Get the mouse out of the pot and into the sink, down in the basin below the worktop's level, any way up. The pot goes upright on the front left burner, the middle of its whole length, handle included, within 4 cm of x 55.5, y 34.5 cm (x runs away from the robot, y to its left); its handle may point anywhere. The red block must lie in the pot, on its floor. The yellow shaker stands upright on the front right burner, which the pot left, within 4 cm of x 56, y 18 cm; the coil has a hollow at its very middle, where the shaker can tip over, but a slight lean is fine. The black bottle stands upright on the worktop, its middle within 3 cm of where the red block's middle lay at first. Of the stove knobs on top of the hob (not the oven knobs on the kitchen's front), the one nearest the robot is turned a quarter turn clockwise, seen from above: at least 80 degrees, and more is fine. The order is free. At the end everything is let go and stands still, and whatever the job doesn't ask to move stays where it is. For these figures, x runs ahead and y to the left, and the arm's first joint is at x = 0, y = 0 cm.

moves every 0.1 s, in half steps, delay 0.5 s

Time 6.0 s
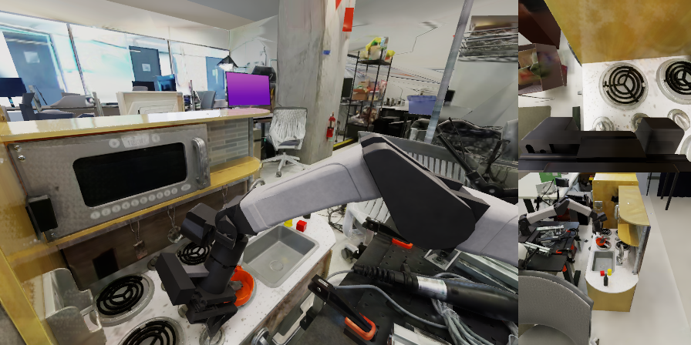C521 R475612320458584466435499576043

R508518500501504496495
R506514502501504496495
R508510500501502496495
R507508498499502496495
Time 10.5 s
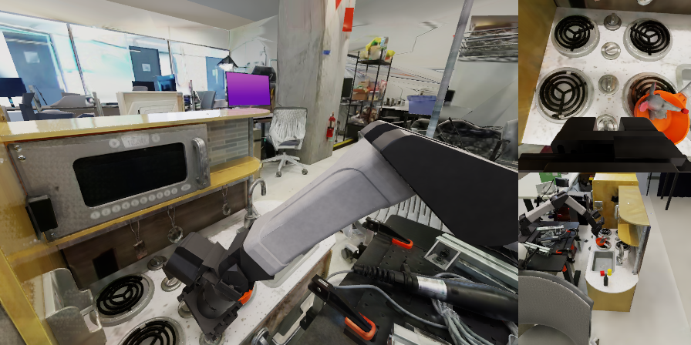C521 R477616320462586534565499576008

R494500505
R497502503
hold
hold
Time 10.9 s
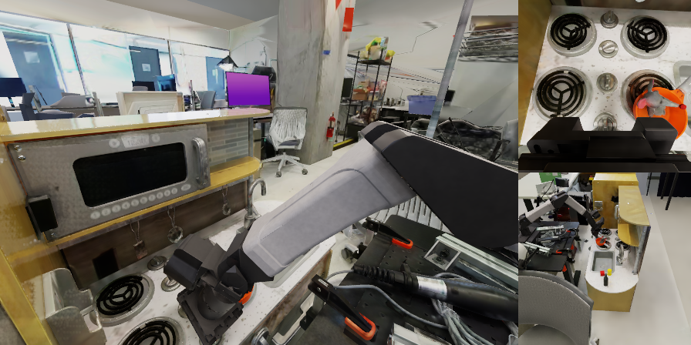C521 R478616320463586535566498575032

hold
hold
hold
hold
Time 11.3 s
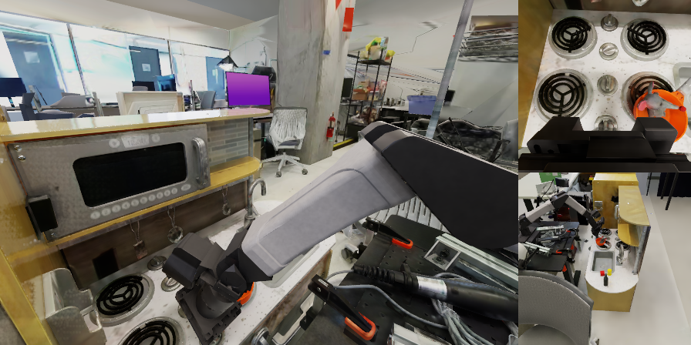C521 R477616320463586535567499574032

hold
R488464505500500506500
R477430508503500511500
R475414507502500513500
R472398509504500514500
R479384515504494514500
R490386520504488514500
R507400527505474512500
R522418540504464509500
R538434548505454504507
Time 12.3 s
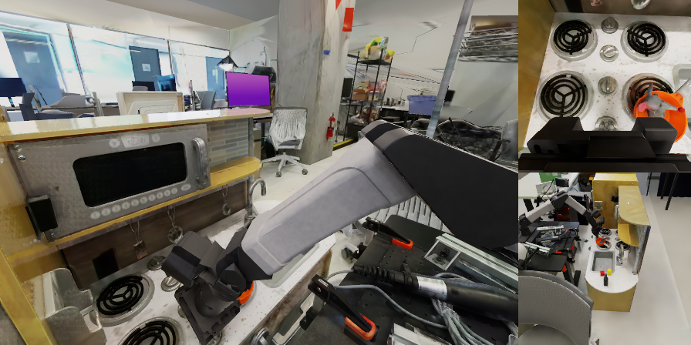C521 R475613320461585536567499574032

R542442550505446504507
R541446545507440504507
R537446538507436506500
R536446535508434507505
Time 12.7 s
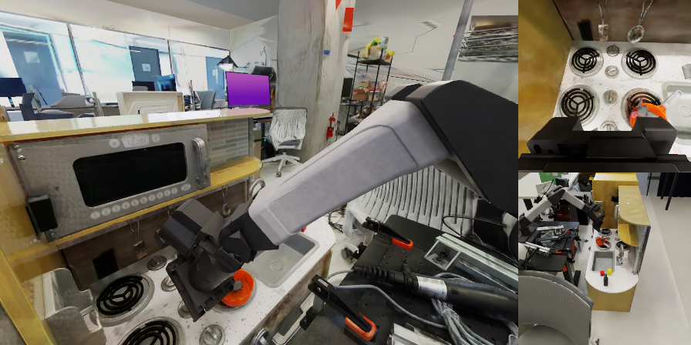C521 R472600323452580536563503578032

R534448535508432509500
R530466534506436508505
R527482529505440506500
R521486514503454505500
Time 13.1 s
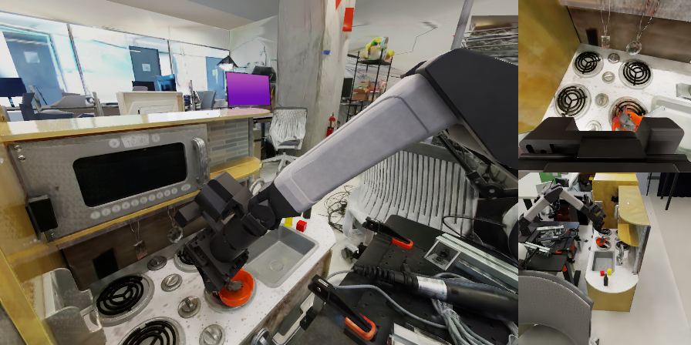C521 R478595333444579526545502589040

R510492509502462507500
R502500507502468507500
R504508509501472504500
R509516511502478501500
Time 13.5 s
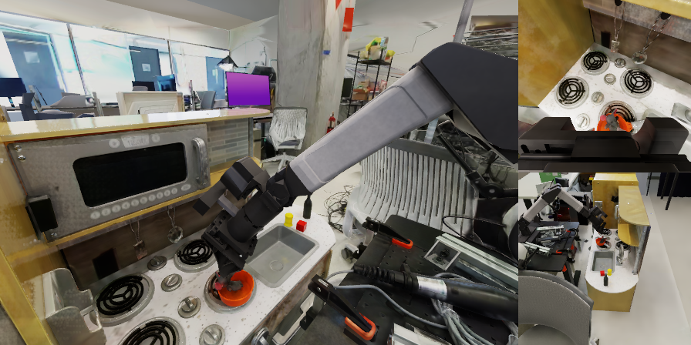C521 R483592341437577511519501598046

R513514506500484500500
R508514502500488500500
R503512503500490500500
R503516503500492500500
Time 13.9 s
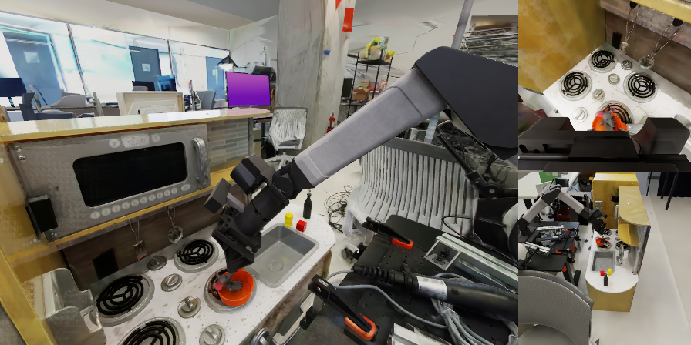C521 R485592343435576502503501600046

R505518504498494499500
R505514504
R505506506
R505500506
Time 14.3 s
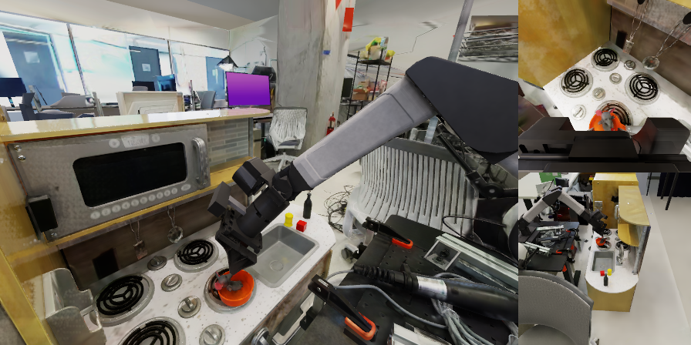C521 R485594344435576498497500600046

R504498507
R504498507
R505498506
R503498505
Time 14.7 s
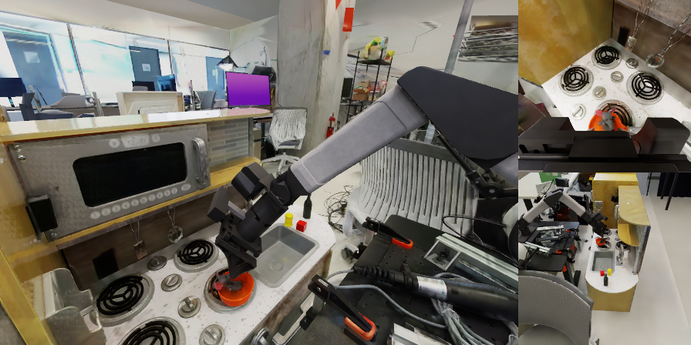C521 R485597344435576497496501600046

R502500501
hold
R503502497
hold
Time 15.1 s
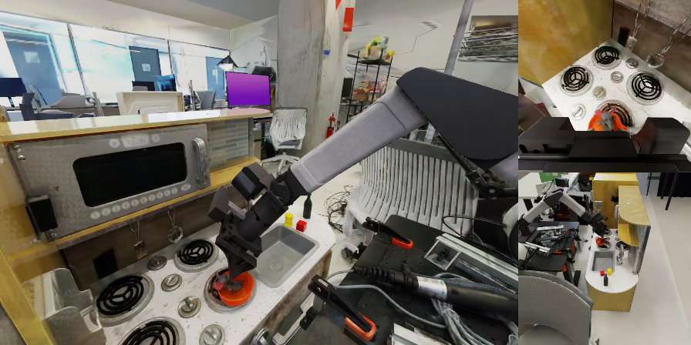C521 R485597344435576496495501600047

hold
hold
hold
hold
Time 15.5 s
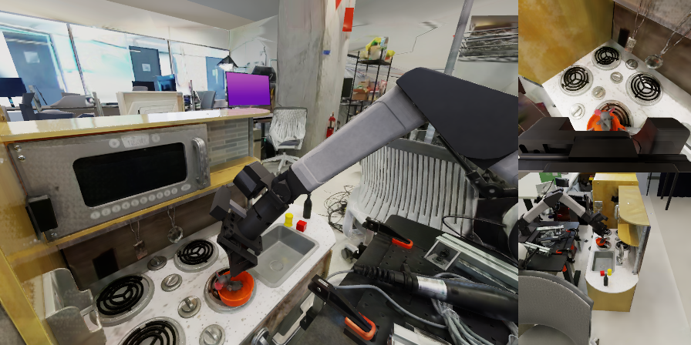C521 R485597345434575496494501600047

R499508498
R495512496500498500500
R485526494
R475532493500496500500
R471528492
R471522494
R473514492
R474510490
R475510486
